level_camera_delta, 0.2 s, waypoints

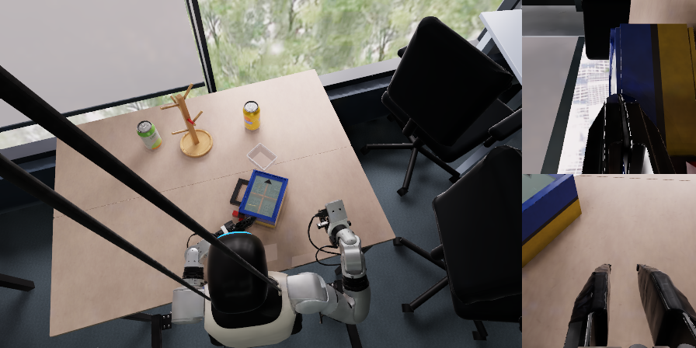R 177 940 353, -27 54 80, 95 0 32, 20. L -45 974 339, 85 1 52, -1 100 -1, 0. Camera 1041, -2 89 46, 100 2 0

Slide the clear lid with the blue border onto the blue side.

R500500500500500500501 L500501503500499501500
